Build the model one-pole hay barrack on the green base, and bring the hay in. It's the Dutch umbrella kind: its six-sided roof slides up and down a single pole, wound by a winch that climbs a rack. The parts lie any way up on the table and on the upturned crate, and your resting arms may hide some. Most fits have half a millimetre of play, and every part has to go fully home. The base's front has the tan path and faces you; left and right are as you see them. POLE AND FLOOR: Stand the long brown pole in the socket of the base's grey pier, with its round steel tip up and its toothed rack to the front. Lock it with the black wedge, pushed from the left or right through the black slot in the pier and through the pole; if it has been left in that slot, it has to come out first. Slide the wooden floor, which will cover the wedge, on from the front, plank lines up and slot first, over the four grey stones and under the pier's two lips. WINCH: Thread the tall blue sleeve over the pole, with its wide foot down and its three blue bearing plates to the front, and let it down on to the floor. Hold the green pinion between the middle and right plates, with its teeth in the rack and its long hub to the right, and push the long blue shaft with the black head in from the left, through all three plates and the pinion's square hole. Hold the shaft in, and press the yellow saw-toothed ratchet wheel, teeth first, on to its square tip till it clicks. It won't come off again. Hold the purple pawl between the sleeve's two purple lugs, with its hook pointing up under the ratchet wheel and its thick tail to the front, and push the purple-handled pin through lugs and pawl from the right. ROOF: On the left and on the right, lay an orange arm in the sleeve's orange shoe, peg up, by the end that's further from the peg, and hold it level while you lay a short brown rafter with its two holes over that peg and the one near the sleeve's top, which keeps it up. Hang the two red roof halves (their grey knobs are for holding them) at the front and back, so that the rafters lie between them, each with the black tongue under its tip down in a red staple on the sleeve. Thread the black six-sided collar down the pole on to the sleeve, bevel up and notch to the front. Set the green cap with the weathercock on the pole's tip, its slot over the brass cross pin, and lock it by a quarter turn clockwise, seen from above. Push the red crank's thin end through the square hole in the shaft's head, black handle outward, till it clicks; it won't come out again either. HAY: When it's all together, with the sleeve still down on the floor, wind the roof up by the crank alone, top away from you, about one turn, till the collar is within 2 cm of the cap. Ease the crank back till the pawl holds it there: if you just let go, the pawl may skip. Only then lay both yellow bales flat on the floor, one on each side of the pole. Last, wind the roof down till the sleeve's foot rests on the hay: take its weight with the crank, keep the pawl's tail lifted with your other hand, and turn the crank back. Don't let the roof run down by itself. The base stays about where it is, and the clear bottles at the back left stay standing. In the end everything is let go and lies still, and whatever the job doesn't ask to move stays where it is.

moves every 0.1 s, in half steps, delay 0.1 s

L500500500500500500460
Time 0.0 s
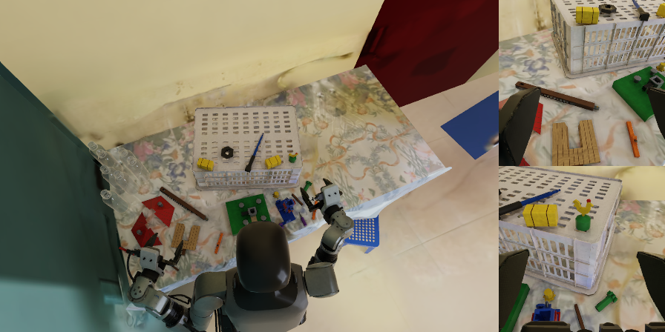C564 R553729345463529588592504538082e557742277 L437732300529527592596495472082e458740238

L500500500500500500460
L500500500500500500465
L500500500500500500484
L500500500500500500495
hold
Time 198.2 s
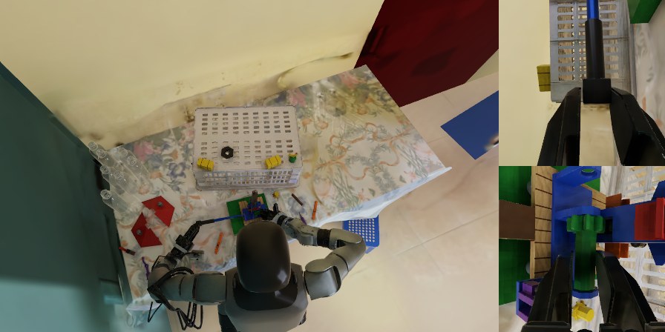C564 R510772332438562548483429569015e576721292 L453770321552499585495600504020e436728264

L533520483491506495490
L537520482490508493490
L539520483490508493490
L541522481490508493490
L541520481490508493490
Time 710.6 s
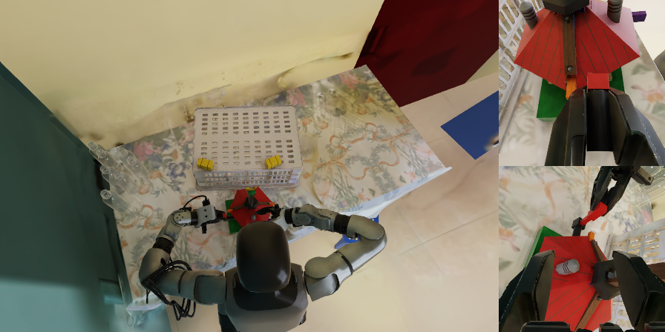C564 R506744317417556507467442575043e583699294 L478759324583551521518512402014e432718272

L500504500
L500504500
L500504500
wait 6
L500502500497500501490
L500502500494502500490
L498504499492502500490
L498504499492500500490
L496504499492500500490
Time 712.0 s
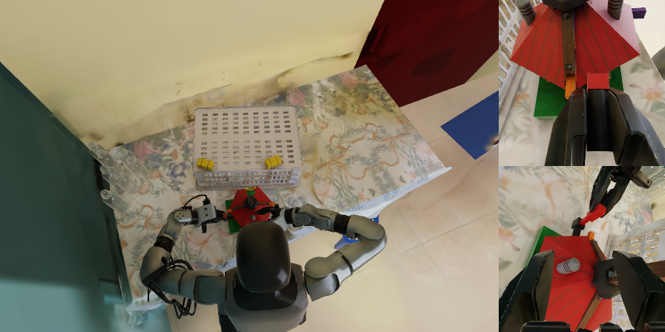C564 R506744317417556507467442575043e583699294 L478760325583553519517509402014e432719273

L496502501492500500490
L496502501492500500490
L496504501492500500490
L496502501492500498490
L496500501492500498490
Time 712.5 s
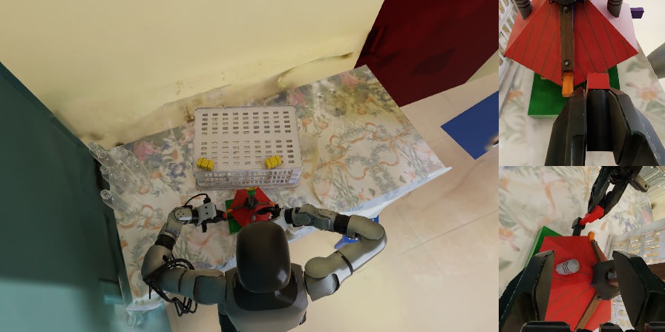C564 R506744317417556507467442575043e583699294 L478761325583553515516503401014e433719274

L496502501494500498490
L496506501494500500490
L496504499
L496506499
L497510497
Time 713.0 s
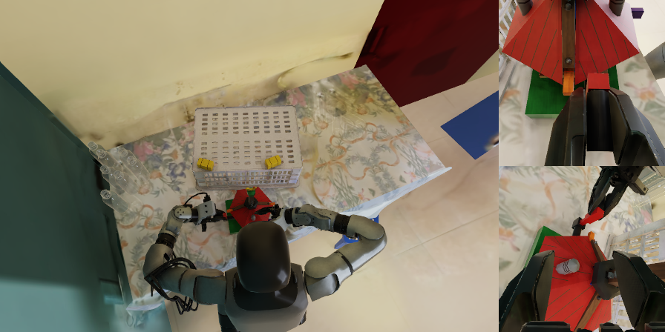C564 R506744317417556507467442575043e583699294 L478761325584553514516501401014e434720275

L497512497
L497512497
L497514495
L498518493
L498520493
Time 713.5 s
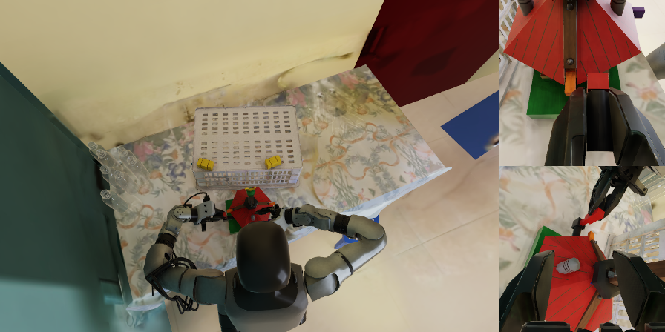C564 R506744317417556507467442575043e583699294 L478762326584552514516502401015e434721275

L498518493
L498518493
L500516492
L500514492
L500514492
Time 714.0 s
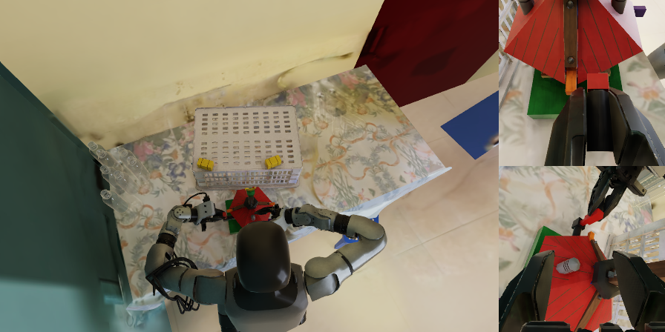C564 R506744317417556507467442575043e583699294 L478762326584552514515502401015e435722275

L496516492
L496516492
L498514493
L498514493
L498514493
L498514493
L499514491
L498514493
L498514493
L497516491
L497520491497502501490
L495522488
L495522488
L494510494
L493512496
L493514496
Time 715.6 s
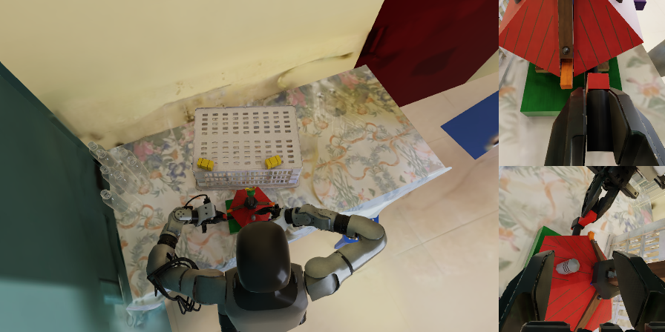C564 R506744317417556507467442575043e583699294 L478765325584552514515502401015e435723275

L494514494
L496516492
L496518492
L496522492494500505490
L497522491494500505490
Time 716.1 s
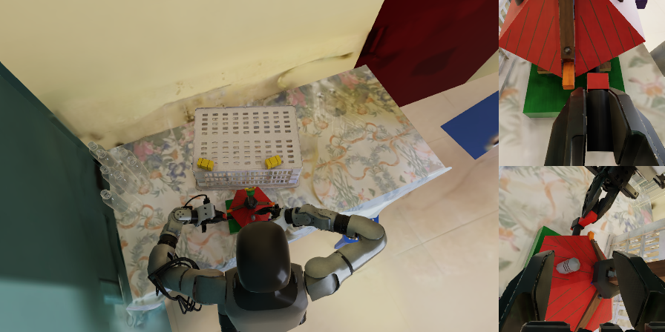C564 R506744317417556507467442575043e583699294 L477766325585551514514504401015e436724276

L497520491494498505490
L497520491494498505490
L497520491492498504490
L495520490492498504490
L497520491492498504490
L497520491492498504490
L497520491492498504490
L497518491492498504490
L497518491495498503490
L497518491493498502490
L497518491494498505490
L497518491492498504490
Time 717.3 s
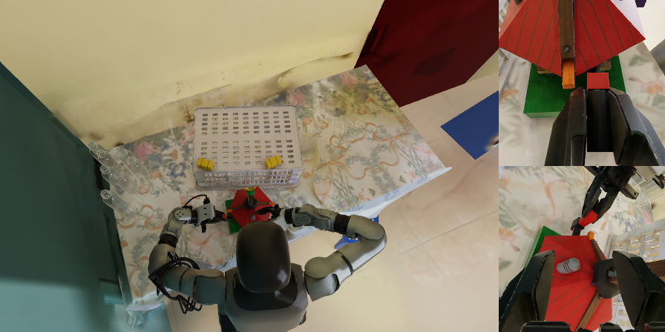C564 R506744317417556507467442575043e583699294 L477766325585551514513504401015e436724276

L497518491492498504490
L494520492492496504490
L497518491492498504490
L498514493494496505490
L498508493494496505490
L497504495496496505490
L497500495497496503490
L497496497
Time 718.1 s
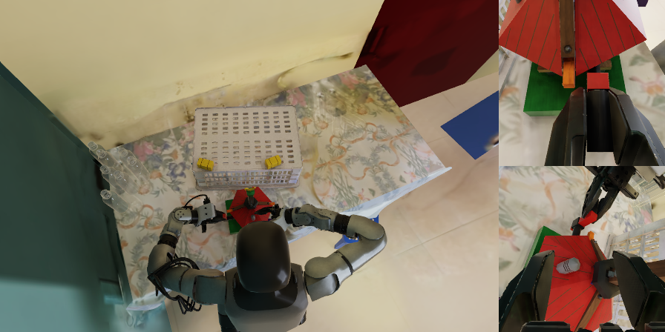C564 R506744317417556507467442575043e583699294 L477766325584552515515504401014e435723275

L498490499499498504490
L496492499
L498494499
L496496501
L496496501
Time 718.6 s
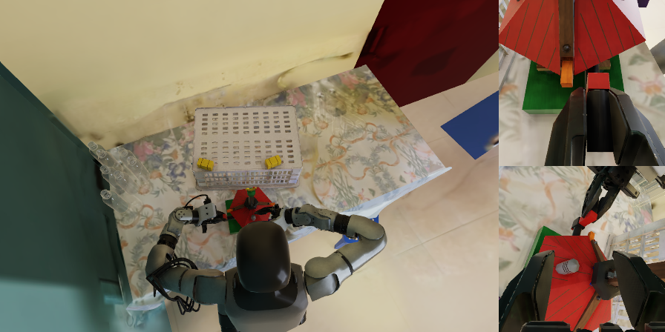C564 R506744317417556507467442575043e583699294 L478766325583554515516503401014e435722275

L496496499
L496496499
L496496501
L496496501
L496496501
L496496501
L496496501
L496496501
L496496501
L496496501
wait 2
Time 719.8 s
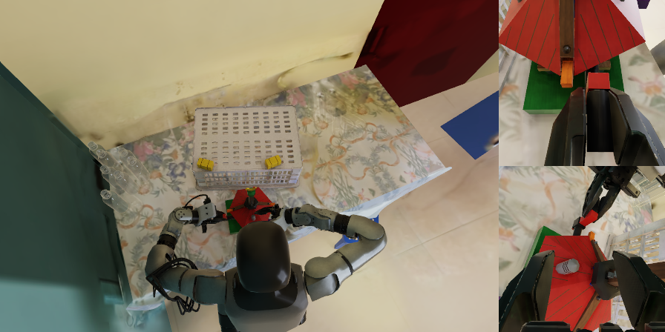C564 R506744317417556507467442575043e583699294 L477765325583554515516503401015e434722275

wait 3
L497500501500498500519
L497500501500498500519
L502500501501500498514
L508498500
L510498501
L512498502
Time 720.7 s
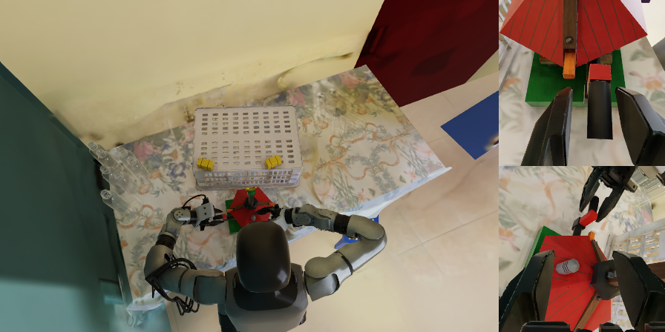C564 R506744317417556507467442575043e583699294 L475765325582555516518502402032e434721274

L512496502
L513496500
L513496500
L512496502
L511496499
L510496501
L512496502
L512496502
L512496502
L512496502
L512496502
L512496502
L508496500
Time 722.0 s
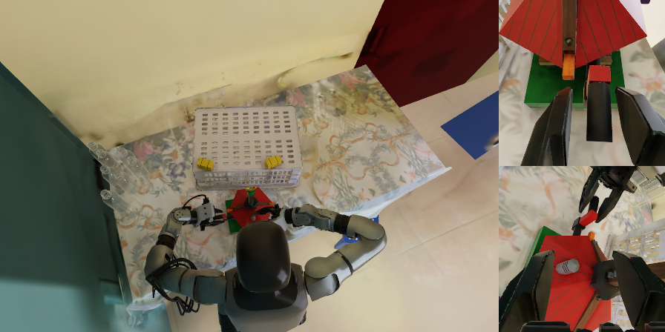C564 R506744317417556507467442575043e583699294 L476766325582555516518502402032e434722275

L506496500
L504498499
L504498499
L504498499
hold
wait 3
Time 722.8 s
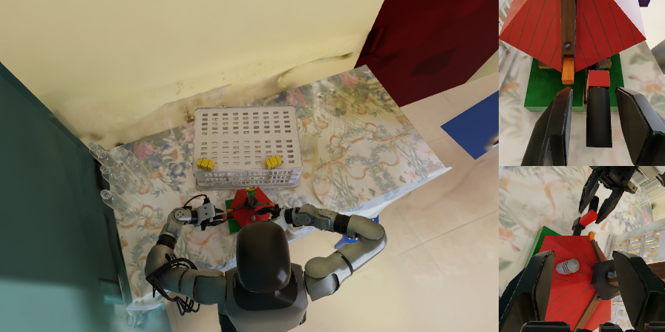C564 R506744317417556507467442575043e583699294 L477765325583554516517503401032e434721274

hold
R497500491492502506500 L496500499507500504500
R493502483486504510500 L492498500514498509500
R489500474475508520500 L486498498519498514500
R489500467470510524500 L484496499522498515500
R491498474478508518500 L490498499515500511500
R496496480477510520500 L492498500519500512500
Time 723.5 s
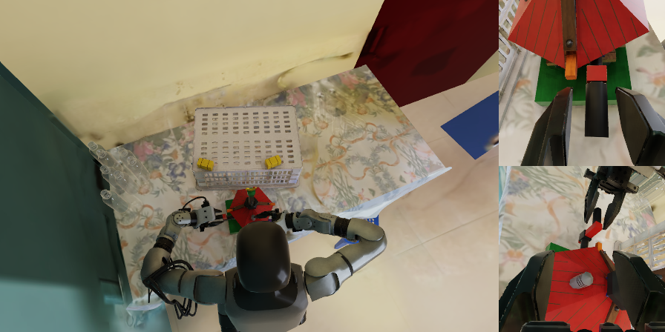C564 R505745313412547504478451584043e584702292 L475764325579557523517515403032e432719271

R498496479474514523500 L489500501522498515500
R503494478468520530500 L488500498528498519500
R507494485470522528500 L492498500530500520500
R517492493471526527500 L494498500529500522500
R524494497471528525500 L494498500529500522500
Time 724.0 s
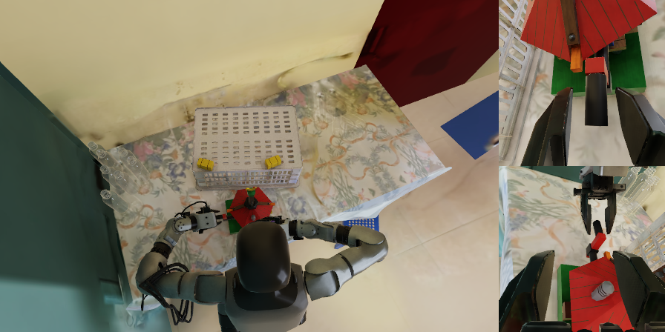C564 R506744309405530510499467594043e585704288 L473764325571561536516535408032e431716268

R530496499475530521500 L496500501524498518500
R530498499477528520500 L494502500521498515500
R527498500483524516500 L494502500514500510500
R527500500484522512500 L494504500508500507500
R531502501485522508500 L496502501
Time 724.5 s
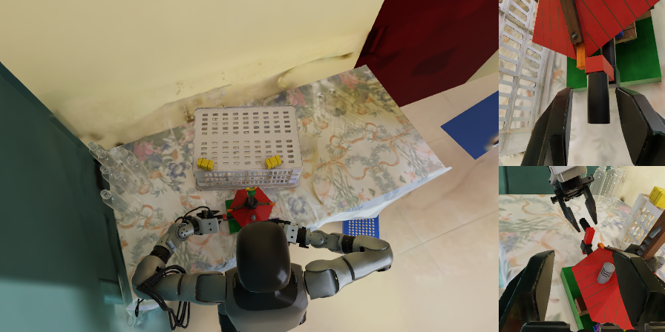C564 R512743309405520525522482596043e588705283 L473763325565561545513549414032e430713266

R534506500485522508500 L496504499
R528506498487518507500 L497504497
R528506496488516505500 L497504497
R533506496488518505500 L497504497
R535508496488520505500 L495504496
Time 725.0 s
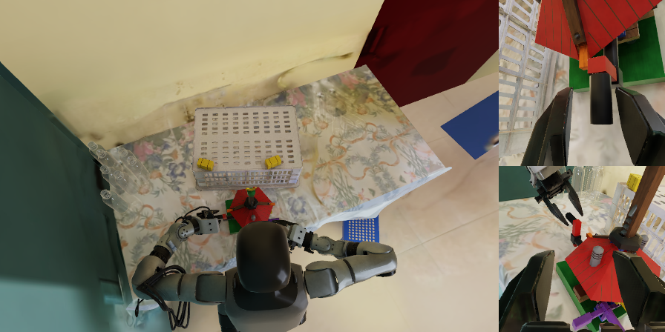C564 R518744310409519537536491593043e589703280 L473763325565561545513550414032e430713266

R535508496489520503500 L495504496
R528508496489516501500 L495504496
R527508494489514501500 L495504496
R526510491491512501500 L495506496
R528510492492512500500 L494504498
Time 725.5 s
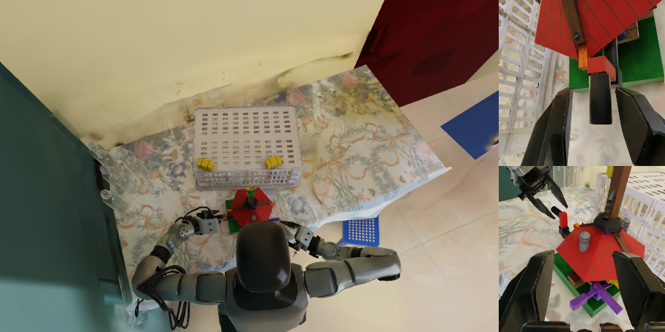C564 R524745310414519547547497588043e590702277 L473763325565561545513550414032e430713266

R526510491492510500500 L494504498
R522508490492510500500 L494506498
R520508489492510500500 L494506498
R520508489492508498500 L494506498
R518508489492506498500 L494506498
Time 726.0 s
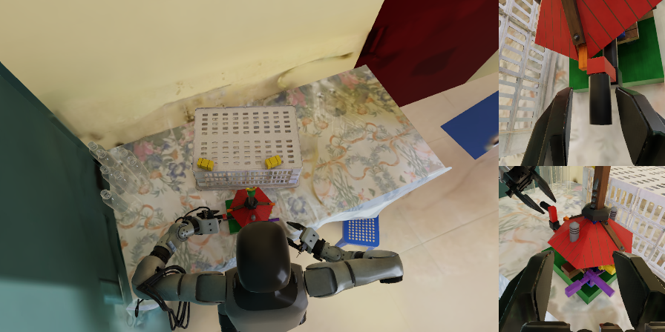C564 R529746310418521553554499584043e590700276 L473763325565561545513550414032e430713266

R516508490492506500500 L494506498
R511508491494504500500 L496504499
R511508491494504498500 L496504499
R514510490494506498500 L496504499
R514510488492506498500 L496504499
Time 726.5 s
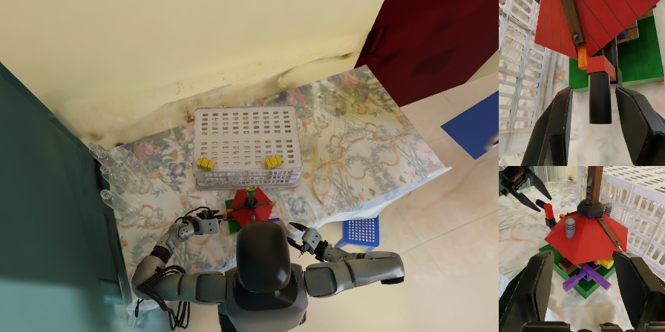C564 R531746309420522556557500582043e591700275 L473763325565561545513550414032e430713266

R512508487494506498500 L496504499
R512508487494504498500 L496504499
R510508486494504500500 L496502499
R512508487492504498500
R514510488492504498500
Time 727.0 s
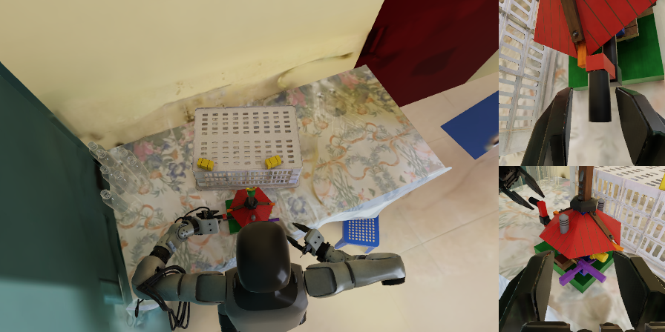C564 R533746309422523559560501580043e591699274 L472764325565561545513550414032e430713266

R514508488492504498500
R512508487494504500500
R510508488494504498500
R507508490
R504506489
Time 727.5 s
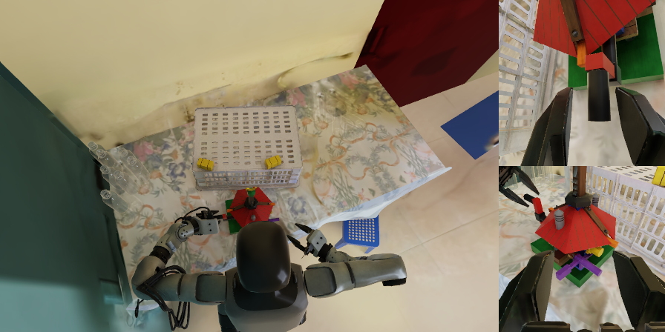C564 R535746309424524561563501578043e591698274 L472764325565562545513550414032e430713266

R502506486
R502506486
R502506486
R500506487
R502506488
R502508488
R502508488
R502508488
R502508488
R502508488
R502508488
R502508488 L500502500500500500468
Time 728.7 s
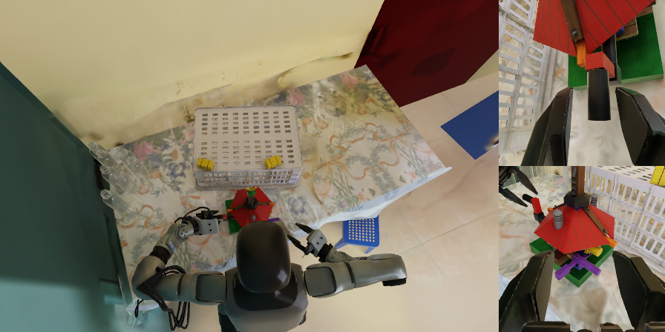C564 R535747309424524561563502578043e591698274 L472764325564562545513550414032e430713266

R501506490 L500502500500500500468
R500502492 L500500500500500500483
R499500496 L500500500500500500486
L502500501500500500486
L500500500500500500486
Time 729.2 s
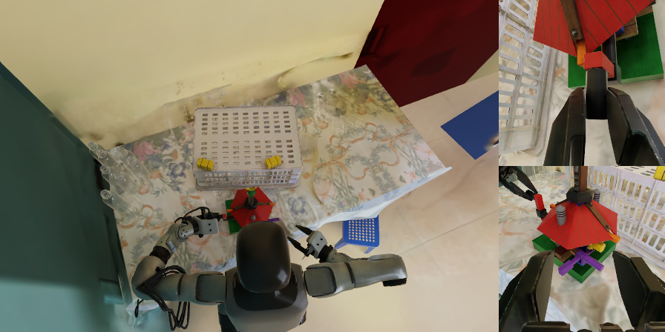C564 R535747308424525560563503578043e591698274 L472764325564562545513550414015e430713266

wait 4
L501500503
L500500506
L499502516
L499502525500498500490
L496510528
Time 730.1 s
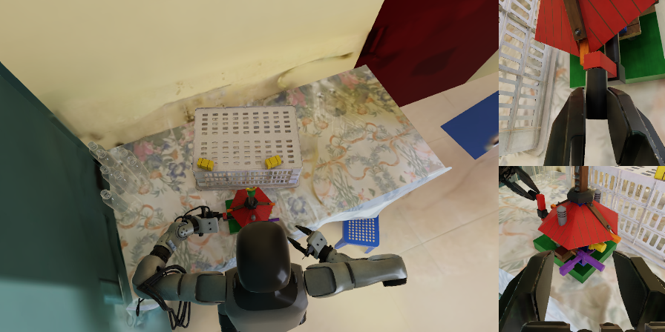C564 R535747308424526560563503578043e591698274 L472764327564562545512550414015e430714267

L495516524498496499490
L497516518
L499522510
L500524508
L498524508
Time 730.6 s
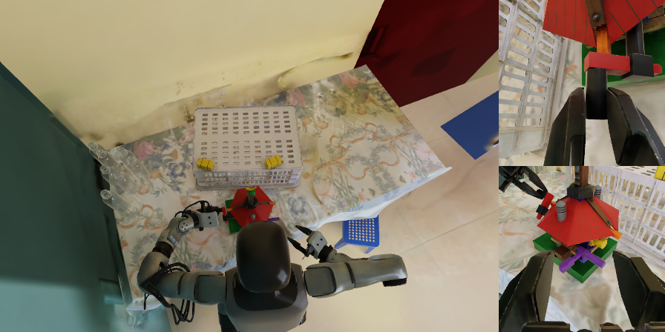C564 R535747307424526560563503578043e591698274 L471766332564561548515551415015e432718269

L499518502
L500518500
L500520500
L500520500
L500518500
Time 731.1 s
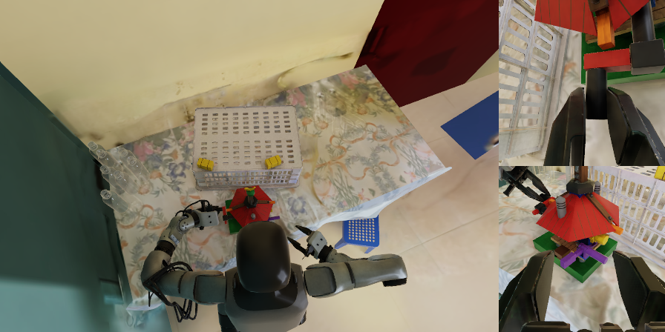C564 R535747307424526560563503578043e591698274 L471769333564561547515550415015e433721270

L501518498
L499516496
L500516494
L500516494
L500518492
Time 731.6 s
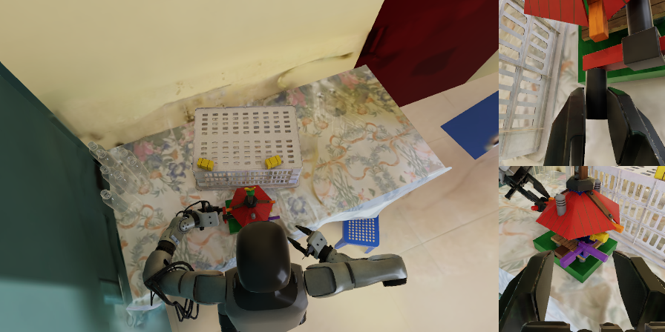C564 R535747307424526560563503578043e591698274 L471770333564560547514551415015e434722271

L501520490
L502520488
L502518486
L503520484
L502518486
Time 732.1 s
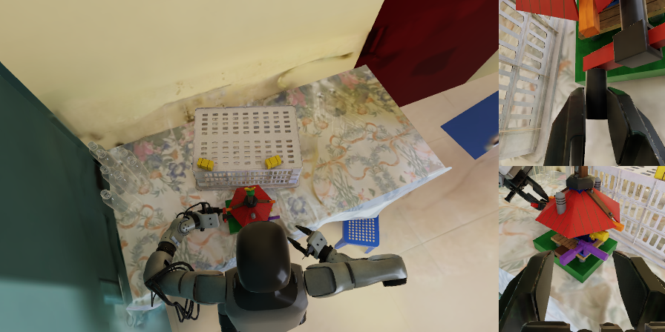C564 R535747307424526560563503578043e591698274 L471772332564560548515551415015e434723270

L502516486
L502514486
L502514486
L502514488
L501512490
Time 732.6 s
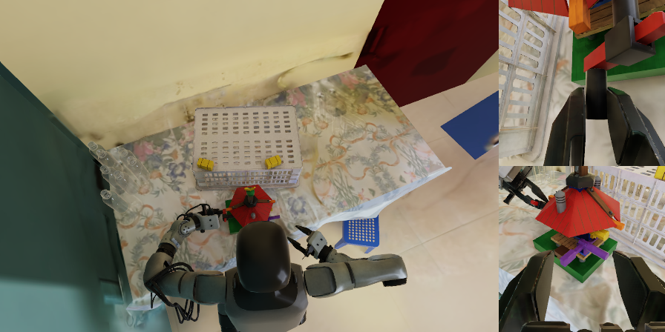C564 R535747307424526560563503578043e591698274 L471772332564560548515552416015e434723270

L501512490
L501512490
L501512490
L501512490
L500512492
L500510494
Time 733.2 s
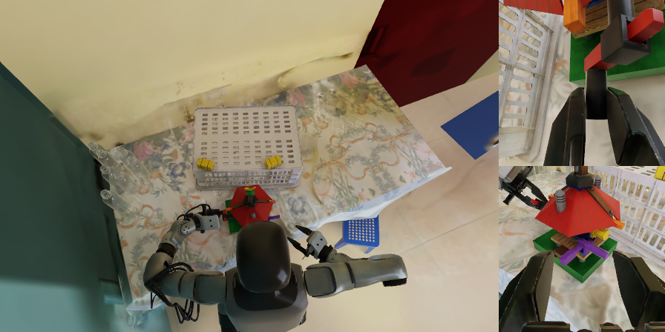C564 R535747307424526560563503578043e591698274 L471773331564560547515551415015e434723270

L501508496
L501506496
L501506496
L501506496
L501506496
L501506496
L501504496
L501504496
L501506496
L501504498
L501504498
L500506494
L501508490
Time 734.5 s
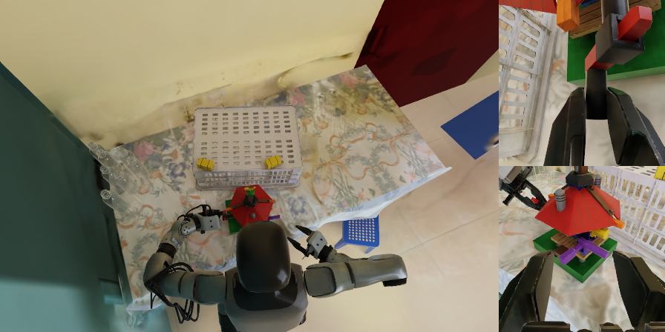C564 R535747307424526560563503578043e591698274 L472773331564561547514551415015e433723269

L504506480
L504502474
L505494470
L504488472
L505486478
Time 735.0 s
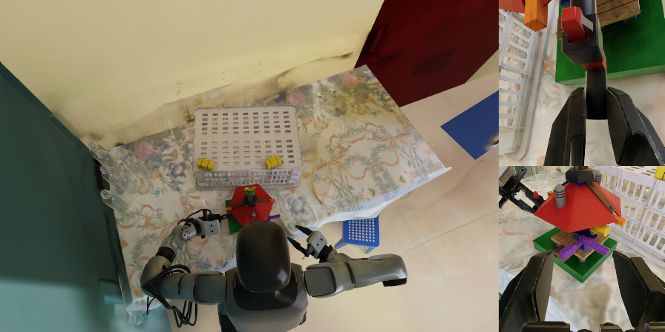C564 R535747307424526560563503578043e591698274 L472773325564562546514550414015e432720266

L504482480
L504478480
L503478482
L503476484
L504472487
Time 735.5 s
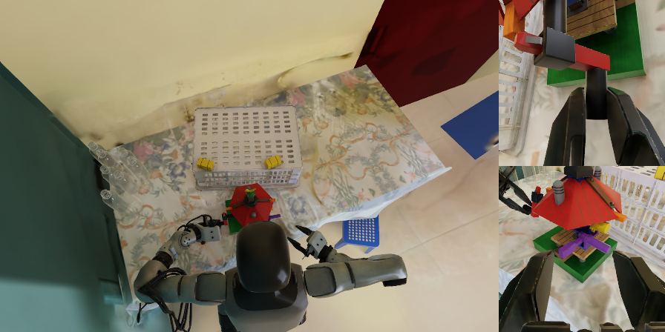C564 R535747307424526560563503578043e591698274 L473770320564562546513549414015e430715263

L504470487
L505468489
L505466491
L504464493
L504462495
